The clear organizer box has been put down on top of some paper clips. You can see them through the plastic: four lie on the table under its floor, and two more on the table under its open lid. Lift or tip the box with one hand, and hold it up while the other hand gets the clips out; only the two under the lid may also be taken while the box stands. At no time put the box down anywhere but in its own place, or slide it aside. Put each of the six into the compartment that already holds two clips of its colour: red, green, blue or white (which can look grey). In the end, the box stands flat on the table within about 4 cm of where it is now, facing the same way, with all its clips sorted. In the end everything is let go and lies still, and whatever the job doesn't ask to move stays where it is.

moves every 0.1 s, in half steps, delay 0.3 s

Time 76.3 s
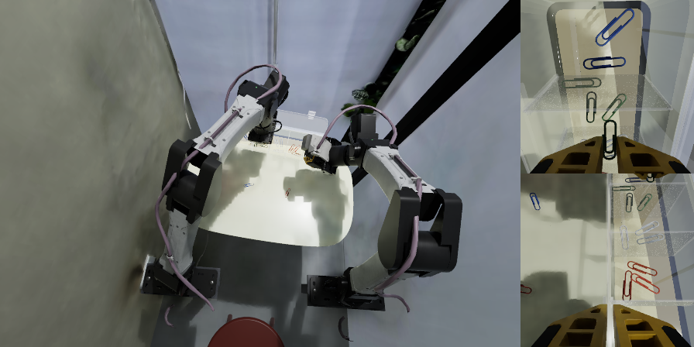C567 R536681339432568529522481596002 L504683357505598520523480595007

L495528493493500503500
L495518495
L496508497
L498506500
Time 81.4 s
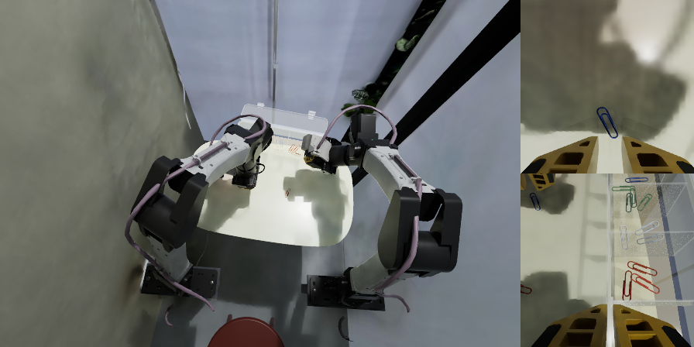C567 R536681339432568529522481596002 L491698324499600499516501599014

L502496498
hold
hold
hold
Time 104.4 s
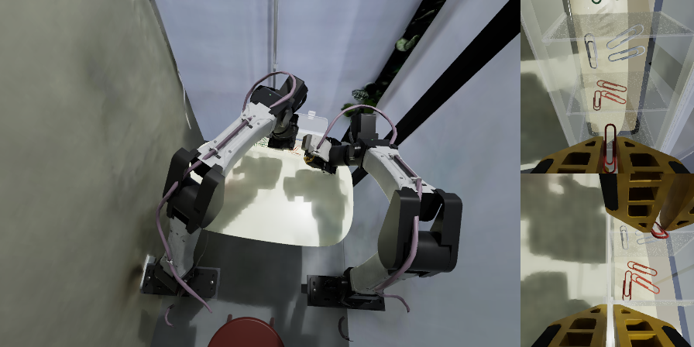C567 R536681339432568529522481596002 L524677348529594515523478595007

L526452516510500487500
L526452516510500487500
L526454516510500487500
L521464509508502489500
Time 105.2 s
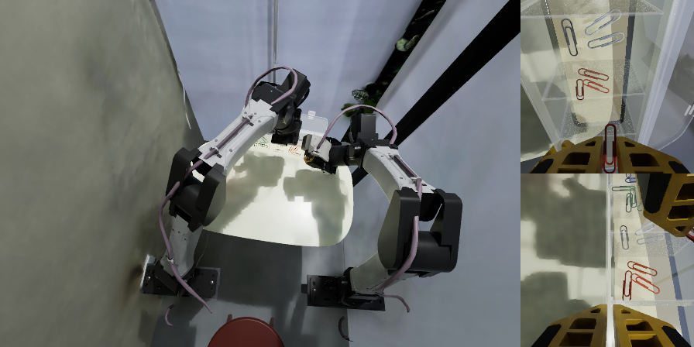C567 R536681339432568529522481596002 L527673351533592518521474594007

L500492500
L500492500
L500494500
L500494500
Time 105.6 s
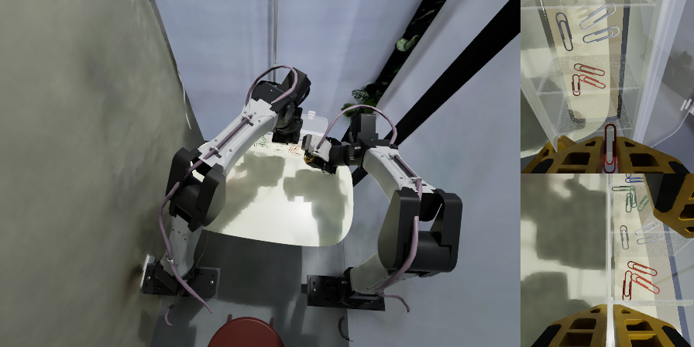C567 R536681339432568529522481596002 L527673351534592519521473594007

L500494500
L500494500
L500494500
L500494500
L498494500
L498494500
L500494500
L500494500
L500496500
L500496500
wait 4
L504514499495500503500
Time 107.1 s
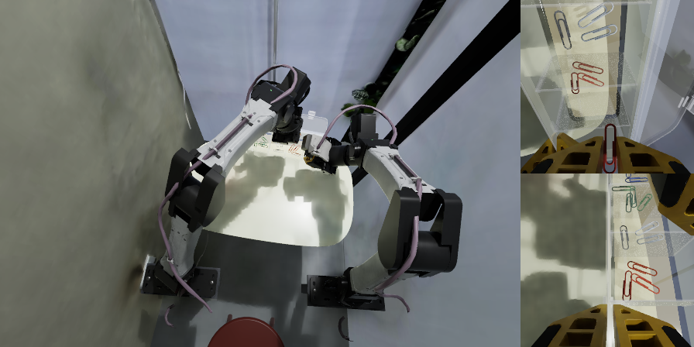C567 R536681339432568529522481596002 L527672351535592519521472594007

L511528496493500505500
L513546494489500508500
L513568492484500512500
L509578491484500512500
L505580493484500512500
L501574492484500512500
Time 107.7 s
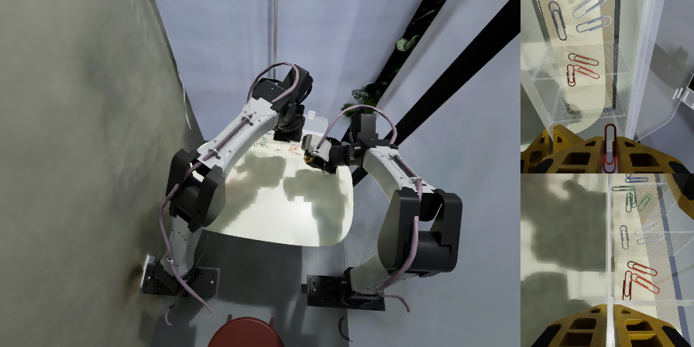C567 R536681339432568529522481596002 L529671351535592519521472594007

L501572492486500510500
L501568492486500510500
L501560492488500510500
L501564492486500510500
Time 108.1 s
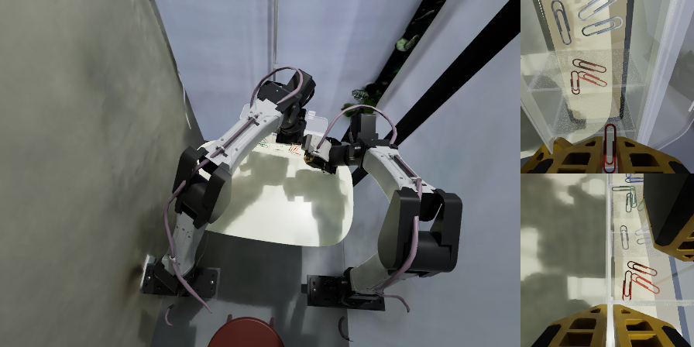C567 R536681339432568529522481596002 L530676351533593516522476595007

L501566492486500510500
L499564492486500510500
L499558492489500508500
L499552492491500509500
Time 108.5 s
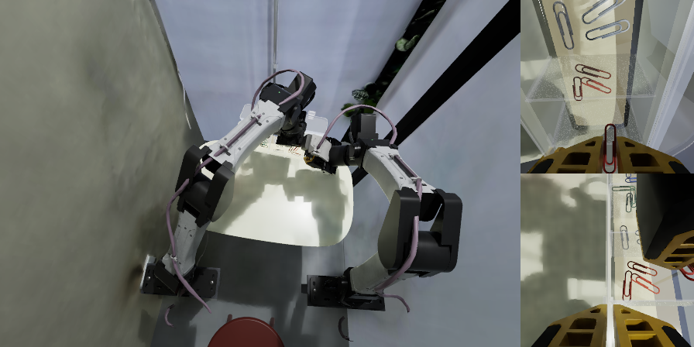C567 R536681339432568529522481596002 L530678351532594515522478595007

L499548492491500509500
L499548492491500509500
L499548492491500509500
L497548493491500509500
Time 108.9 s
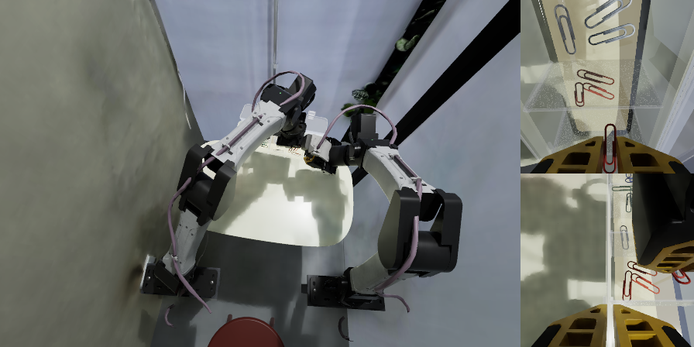C567 R536681339432568529522481596002 L530679351531594514523479595007

L497542493491500507500
L497524495495500505500
L498508498
hold
hold
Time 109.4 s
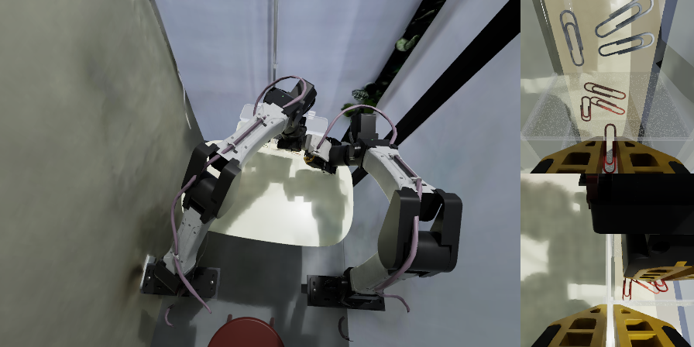C567 R536681339432568529522481596002 L530685350529595510523483596007

L498500502500500500514
L498500502500500500508
hold
hold
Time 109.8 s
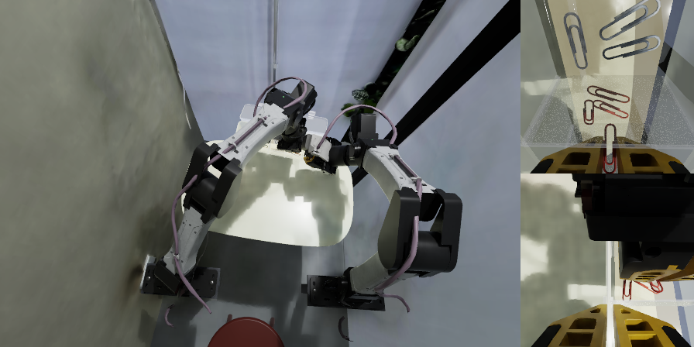C567 R536681339432568529522481596002 L530685350528595510523483596012

hold
hold
hold
L498484502503500496500
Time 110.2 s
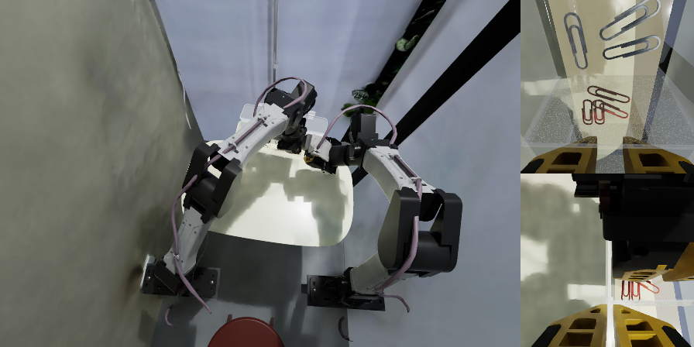C567 R536681339432568529522481596002 L530685350528596510523483596015

L497468504505500495500
L495448503509500491500
L495426503514500488500
R499500480496500501499 L473412494512500490500
R499502457492500501499 L450408486509500493500
R499502441490500502499 L424428480504500501500
R500500437489500504499 L411454476499502506500
R499498443489500504499 L413472474496504510500
R498500445489498504499 L413478474496504514500
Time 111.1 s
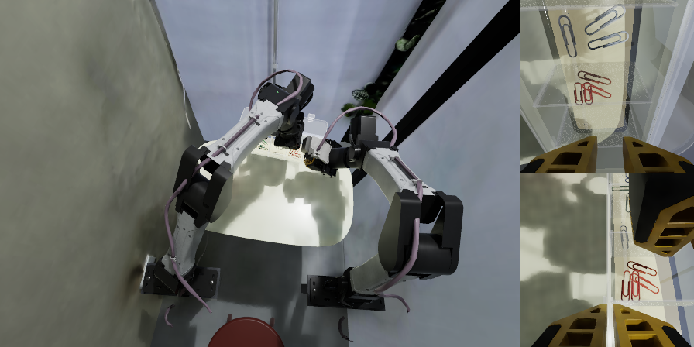C567 R535682334432569526522485596002 L525675349530594514522479595015

R498500447489498504499 L411476474496504515500
R500500449491498505499 L405474473498504516500
R502500464493500505499 L430476481502504510500
R503500466493500505499 L430478481500506512500
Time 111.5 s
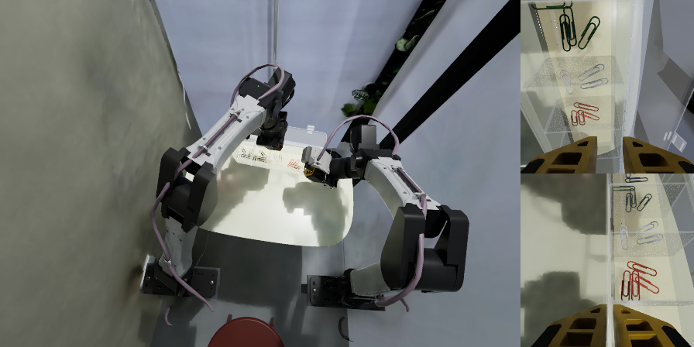C567 R535682325431569521521492597002 L512673345523597508522487597015

R504504462493500505499 L421480473498506514500
R503504458491500505499 L415482473498504516500
R503506458493500505499 L409478476498504516500
R503508458493500505499 L409478474498504516500
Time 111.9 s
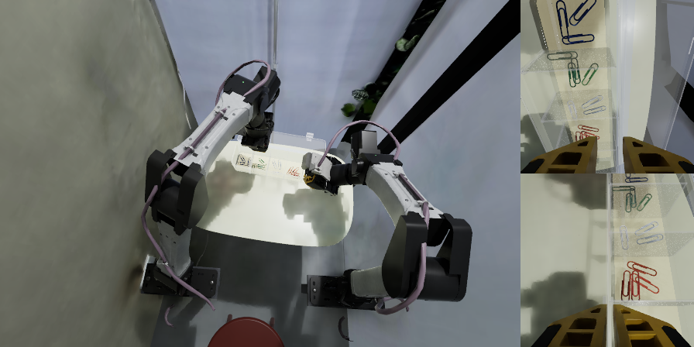C567 R534682320430570518521496598002 L501672343516599504524492597015

R504508464493502505499 L428482479500504512500
R503514470493502503499 L432484479500506512500
R502516474495502503499 L439484476500506510500
R502518476495500503499 L439484476498504510500
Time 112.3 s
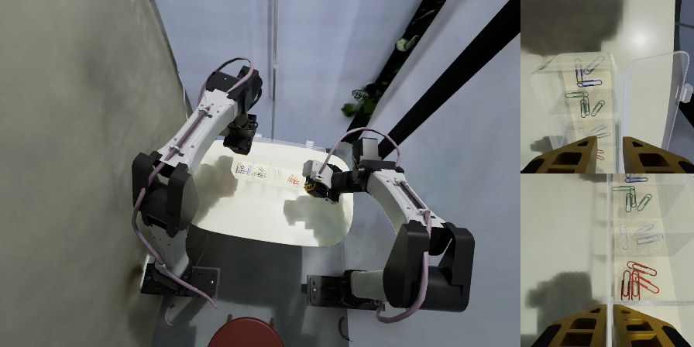C567 R534683314430570515520499598002 L488671340508600500523498597015

R502516484 L445484479501504508500
R504514490 L454486481501504506500
R504516490 L459486479501504504500
R504516490 L465486480
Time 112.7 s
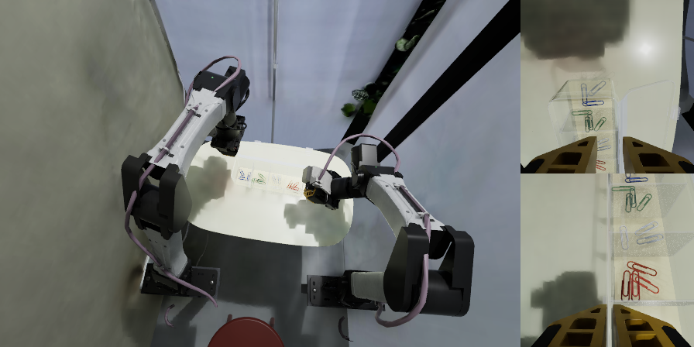C567 R534685311430570513520502598002 L480670339503600498524501597015

R504516490 L467486481501504504500
R503514492 L475488482
R504518490 L480490483
R502524490495502503499 L484490485
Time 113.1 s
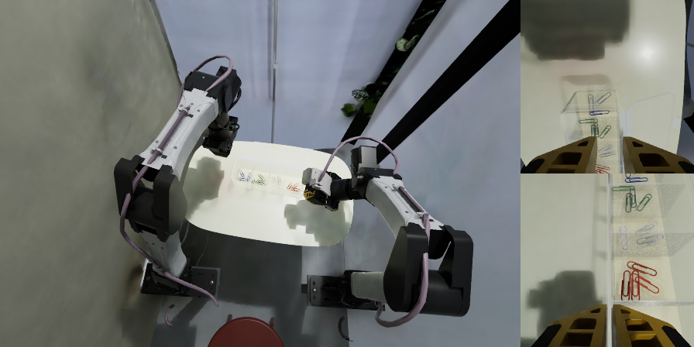C567 R534686311430570514520500598002 L476669338501600498525502597015

R502526490495502503499 L486488486
R502522490493502505499 L486488486
R502518488491502505499 L486488486
R502516488491502505499 L489490490
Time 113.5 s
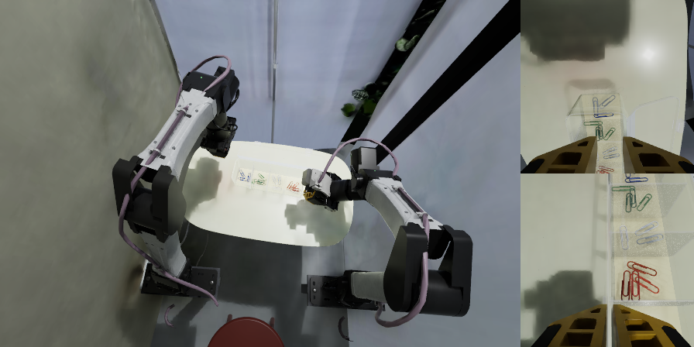C567 R535687312430570516520498598002 L475670338500600498525502597015

R502516488491502505499 L493494495
R502516490491502505499 L497500495
R501512492493502503499
R501506494
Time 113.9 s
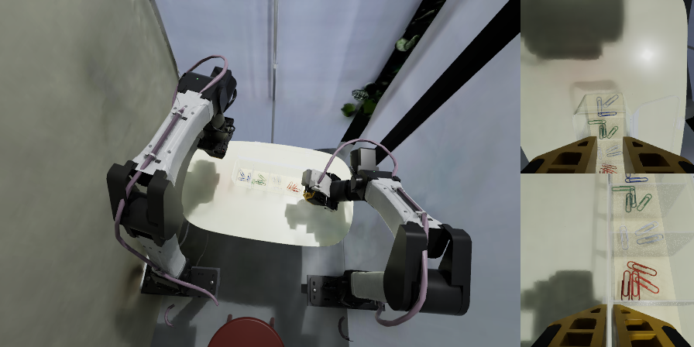C567 R535688311429569515520499598002 L473668336500600499526501597015

R503506496
R502504498
R502504498
R502504500
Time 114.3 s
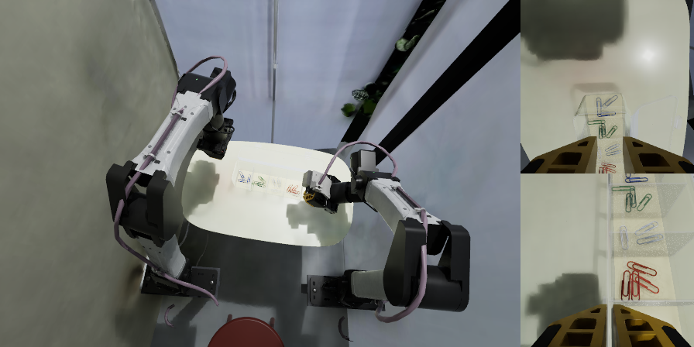C567 R534689310428568514521502598002 L473668336500600499526501597015

R502504500
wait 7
R502502498500500498533
R502502498500500498533
R502502498500500498518
hold
hold
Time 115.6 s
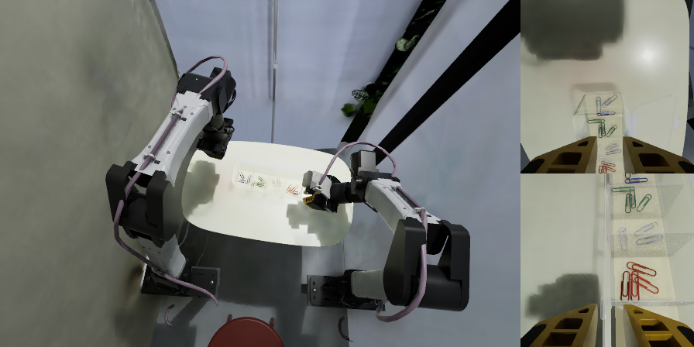C567 R534689310428568514521502598034 L473668336500600499526501597015

hold
R502494502504500499500
R501486504506500499500
R501476506510500498500
R501466508516500499500
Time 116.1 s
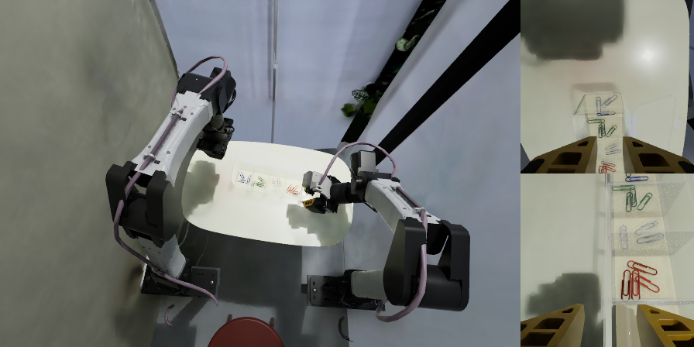C567 R535690310428568514521502598034 L473668336500600499526501597015

R500456510521500497500
R501452508521500497500
R505450505511500496500
R510446502499500492500
R528442504492500487500
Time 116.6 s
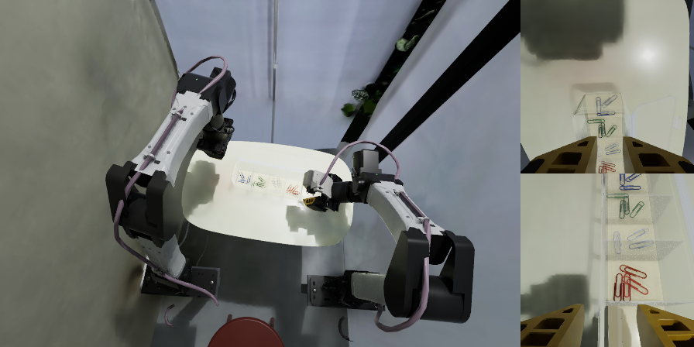C567 R535685311429568520521493598034 L473668336500600499526501597015

R544436515495500481500
R542450517501500484500
R534468517504498486500
R524480512504498490500
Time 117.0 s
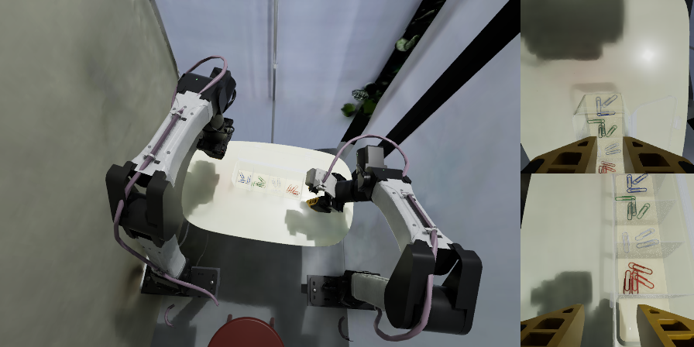C567 R538678309432572513521502598034 L473668336500600499526501597015

R520482511501498492500
R519480509501498492500
R520480511501500494500
R514482512
